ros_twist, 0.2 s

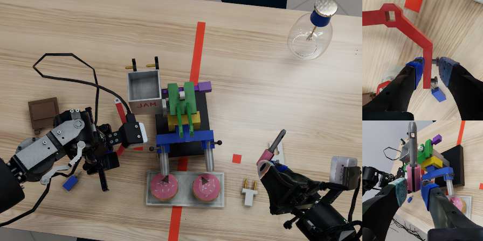R 221 -139 252, 70 64 -31, 24 -62 -74, 15. L 250 146 49, 5 -13 -99, -93 -38 0, 19. Camera 60 -25 895, 32 4 -95, 12 -99 0

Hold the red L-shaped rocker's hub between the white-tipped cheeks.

right_twist: {linear: {x: 0.000, y: 0.000, z: 0.000}, angular: {x: 0.00, y: 0.00, z: 0.00}}
right_gripper: {position: 0.000}
left_twist: {linear: {x: -0.006, y: 0.005, z: -0.004}, angular: {x: -0.02, y: 0.00, z: 0.00}}
left_gripper: {position: 0.003}
